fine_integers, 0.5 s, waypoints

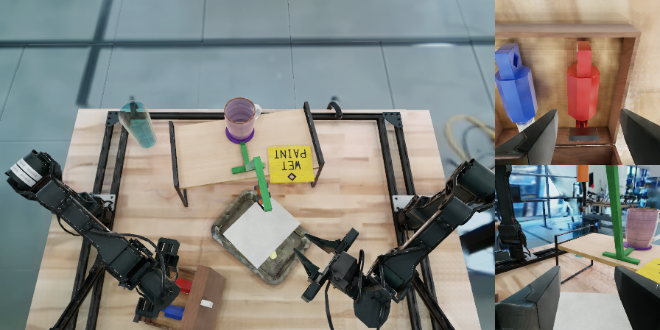R -123 -112 246, 63 78 0, 78 -63 0, 39. L -182 212 86, -5 -23 -97, 98 -21 0, 44. Camera -312 4 1072, 43 1 -91, 1 -100 -1
-12318,-11160,24593,-16958,-8092,-16912,3886,-18246,21203,8555,23210,18662,-2772,4449

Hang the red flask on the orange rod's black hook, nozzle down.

-12319,-11158,24589,-16953,-8107,-16914,4028,-18358,21028,7364,23199,18718,-2733,4532
